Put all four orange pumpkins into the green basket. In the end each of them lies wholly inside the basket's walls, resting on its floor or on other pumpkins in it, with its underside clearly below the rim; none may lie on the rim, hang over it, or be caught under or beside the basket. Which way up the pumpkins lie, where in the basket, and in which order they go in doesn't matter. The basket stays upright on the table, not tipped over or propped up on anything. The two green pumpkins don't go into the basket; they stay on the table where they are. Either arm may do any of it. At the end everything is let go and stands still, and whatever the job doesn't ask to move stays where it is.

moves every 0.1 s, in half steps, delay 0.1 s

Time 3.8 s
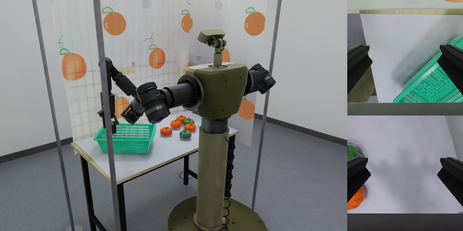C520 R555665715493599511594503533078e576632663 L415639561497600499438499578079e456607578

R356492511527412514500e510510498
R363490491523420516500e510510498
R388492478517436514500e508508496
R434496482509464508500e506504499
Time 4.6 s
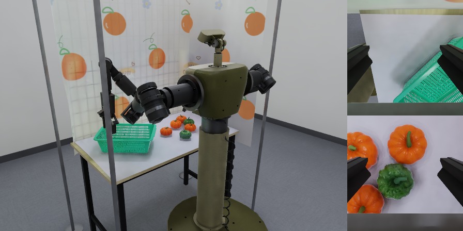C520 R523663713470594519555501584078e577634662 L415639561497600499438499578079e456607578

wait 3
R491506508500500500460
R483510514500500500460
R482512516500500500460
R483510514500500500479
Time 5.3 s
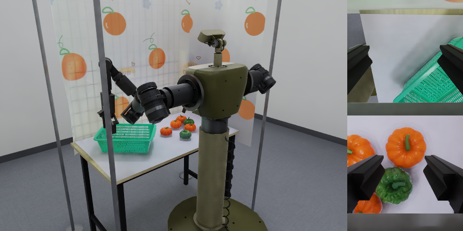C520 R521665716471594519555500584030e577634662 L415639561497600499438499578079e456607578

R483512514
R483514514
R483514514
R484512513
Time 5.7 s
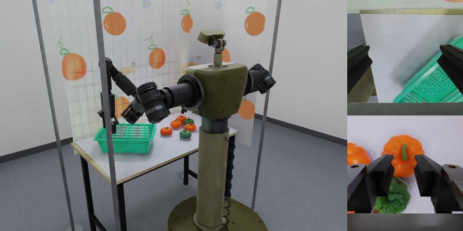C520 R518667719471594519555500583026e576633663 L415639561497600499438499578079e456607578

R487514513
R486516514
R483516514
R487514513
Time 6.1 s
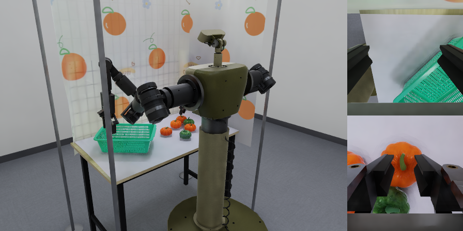C520 R514671722471594519555500583026e576632663 L415639561497600499438499578079e456607578

R495518506e511504506
R499522502e513510503
R498518499
R500512500
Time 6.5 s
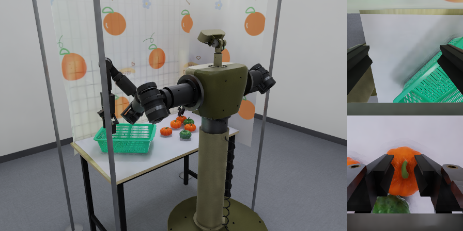C520 R513674723470594519555500584026e577633663 L415639561497600499438499578079e456607578

R500506500
R500504500
R500502500500500500474
R500500500500500500474
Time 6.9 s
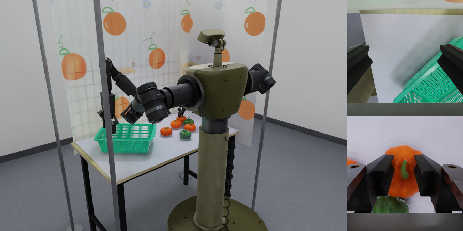C520 R512675723470593519555501584017e577633663 L415639561497600499438499578079e456607578

R500500500500500500484
hold
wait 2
R501490498
R500478497
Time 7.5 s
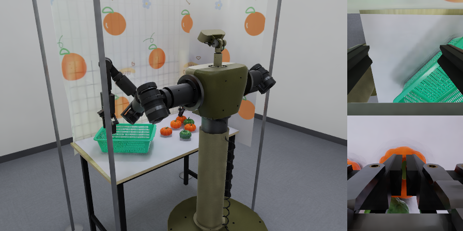C520 R513675722470594519555501584004e576632664 L415639561497600499438499578079e456607578

R491446492491496511496
R484418484482494522496
R475404474479496529496
R467406465479494529496
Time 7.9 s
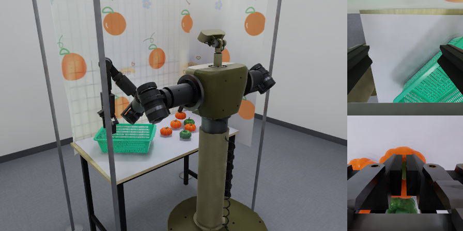C520 R511663719461592509552514585004e575629667 L415639561497600499438499578079e456607578

R481446479487496515496
R495486496
hold
hold
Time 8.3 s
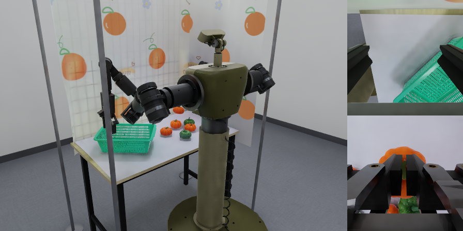C520 R508653717452588502548524584004e573625669 L415639561497600499438499578079e456607578

hold
R491498498502498501496e500502497
R468492492506492505496e497500495
R436486481511484509496e494498492
R406480464513476513496e489494491
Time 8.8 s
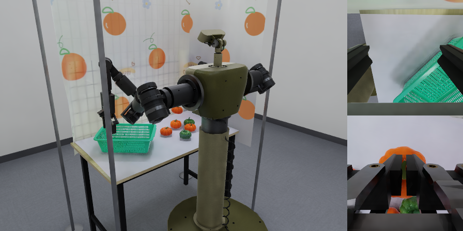C520 R503652715450586503544523587004e572625668 L415639561497600499438499578079e456607578

R382472445517470517496e489492488
R363466424518466520496e486492486
R351464398517464524496e484490484
R351464375515462526496e486492483
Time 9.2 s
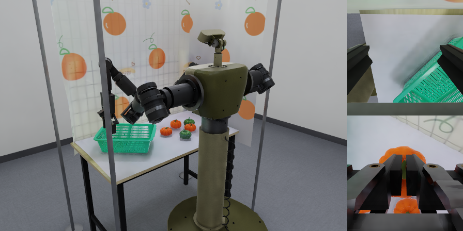C520 R472645699436577499517515597004e569623665 L415639561497600499438499578079e456607578

R358470352514460524496e483488483
R368474337511462525496e486488483
R382480325507464526496e486488483
R401492328504468524496e487488484
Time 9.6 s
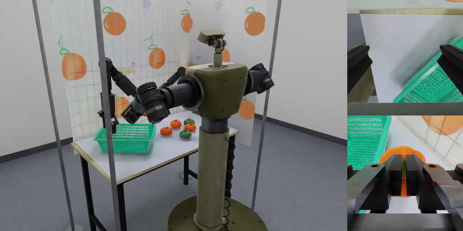C520 R443640664425564485486507599004e566620662 L415639561497600499438499578079e456607578

R420504330502472520496e486486486
R438510345500478516496e487486487
R452518367499482514496e489486488
R462524389500486513496e492488491
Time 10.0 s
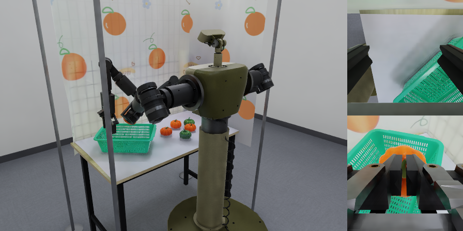C520 R428642631421554471468504595004e564618659 L415639561497600499438499578079e456607578

R470528413501492511496e491488492
R478530438501496508496e494490495
R483528455501498506496e494490495
R487522471501498506496e495492496
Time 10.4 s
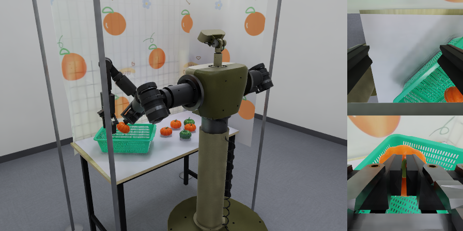C520 R423649616419549468464501593004e562616658 L415639561497600499438499578079e456607578

R490516481e497494497
R494508492500500503496e498496499
Re500500500
hold
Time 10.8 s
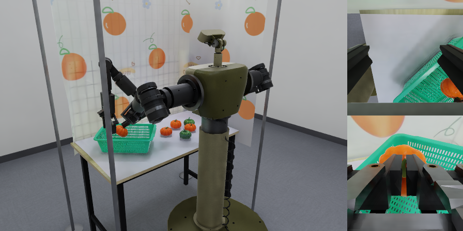C520 R422651613418548467463500593004e561615657 L415639561497600499438499578079e456607578

hold
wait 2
R500512500
R500524500
R501528498
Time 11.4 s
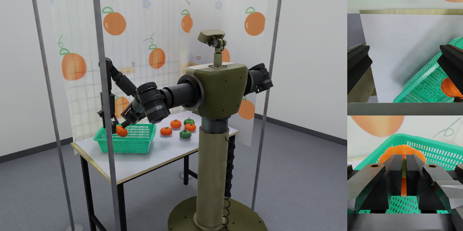C520 R422653614418548468463499593004e562616657 L415639561497600499438499578079e456607578

R501528498500502500496
R500528500
R500520500
R500520500
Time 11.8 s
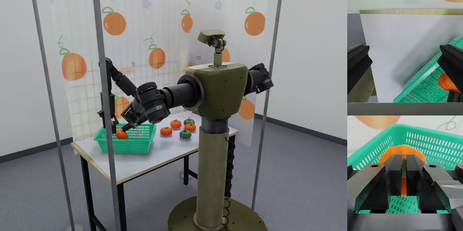C520 R422658614418548468464499593004e562618655 L415639561497600499438499578079e456607578

R500524500
R500526497
R500528500
R500528500
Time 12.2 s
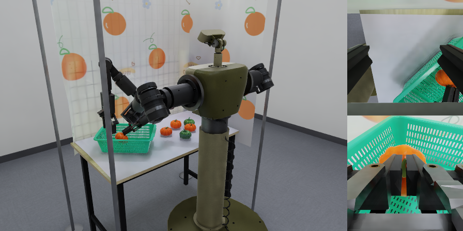C520 R422663614418548468463499593004e563620653 L415639561497600499438499578079e456607578

R501518498
R501514498
R500518500
R498514499
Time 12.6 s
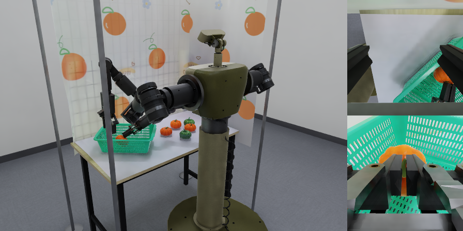C520 R422668614418548468463499593004e563622651 L415639561497600499438499578079e456607578

R498508499
R500502500500500500524
R500500500500500500525
R500500500500500500521
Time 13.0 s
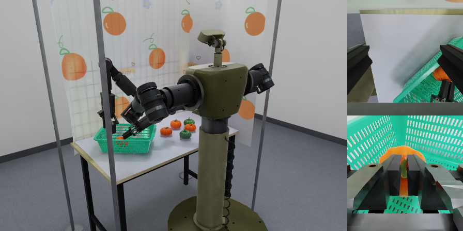C520 R422669614418548468464499593015e563622650 L415639561497600499438499578079e456607578

R500500500500500500505
hold
hold
hold
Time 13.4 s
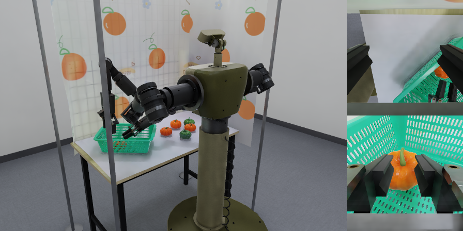C520 R422669614418548468464499593027e563622650 L415639561497600499438499578079e456607578

R502488501
R503476503
R516450516509492489500
R530432530515486479500
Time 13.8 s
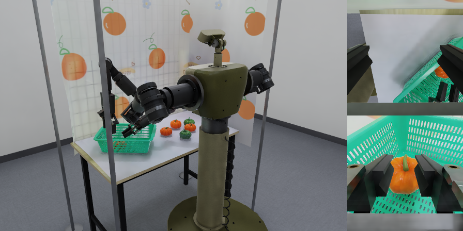C520 R424665613421552467461500592027e562617654 L415639561497600499438499578079e456607578

R542428550520484475500
R551428558522482474500
R530458535513490485500
R505486509
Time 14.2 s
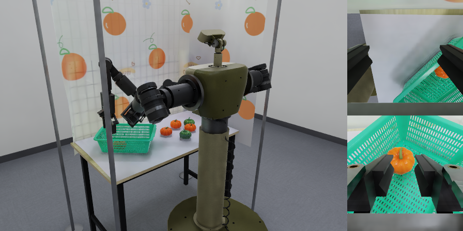C520 R431650623433567467451495587027e558603662 L415639561497600499438499578079e456607578

hold
hold
hold
R503500503e503504503
R509502515506496499500e505508504
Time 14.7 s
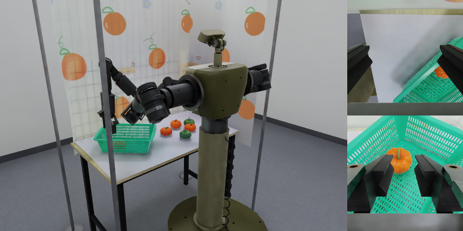C520 R432650623434567467451495587027e558601663 L415639561497600499438499578079e456607578

R516502531514490499500e505508504
R524500553520488498500e506512508
R533502574524486496500e508514509
R542506600526486493500e510516510
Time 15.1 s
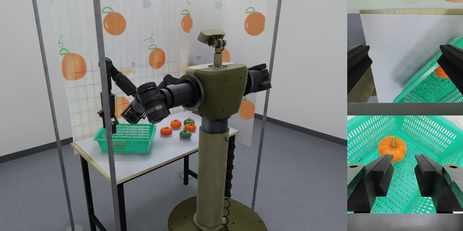C520 R437651634438573471443483580027e559603664 L415639561497600499438499578079e456607578

R556510621529488490500e511518512
R573514638527490486500e513518513
R593522649524492481500e514518514
R612528654520494475500e514518517
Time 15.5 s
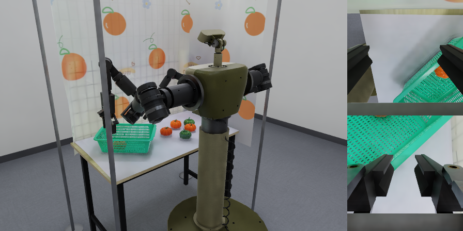C520 R452654663448584482433473570027e562607667 L415639561497600499438499578079e456607578

R630530651516496474500e516516518
R645534635509498471500e518518520
R655536617501500470500e516516518
R649530589496504473500e517516517
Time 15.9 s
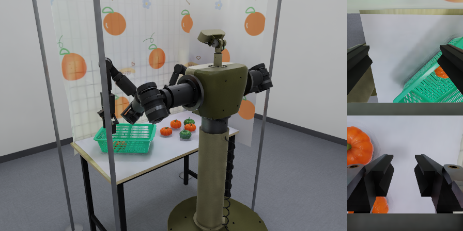C520 R483661692467594488426483565027e565610670 L415639561497600499438499578079e456607578

R638524565492504475500e516514516
R617520544491502480500e513510513
R586514524491504485500e511508509
R548508511494504492500e506506505
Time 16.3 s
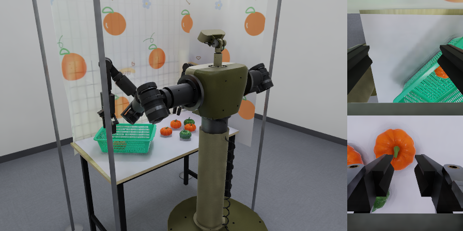C520 R508666703482597484427498568027e568612673 L415639561497600499438499578079e456607578

R517504504e502502501
hold
hold
hold
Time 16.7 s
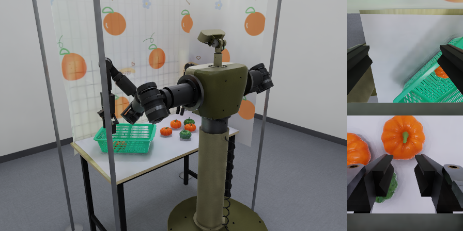C520 R510666704483597482427500569027e568613674 L415639561497600499438499578079e456607578

hold
R494504492
R484508484
R481510482
R483510483
R484512482
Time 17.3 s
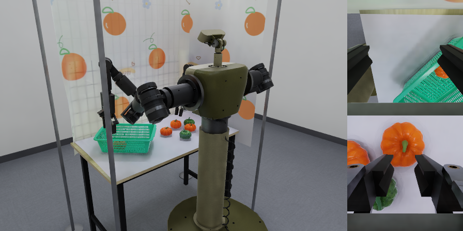C520 R507667701482597482427500569027e567613672 L415639561497600499438499578079e456607578

R484514482
R483516483
R486512486
R495516493
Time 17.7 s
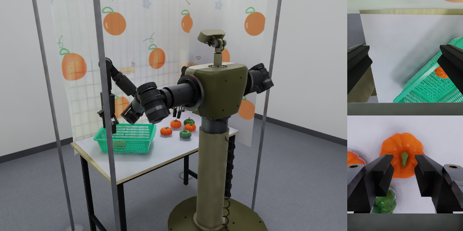C520 R504670697482597482427500569027e566614669 L415639561497600499438499578079e456607578

R498522499e512512505
R500518500e512510507
R502514501
R500508500
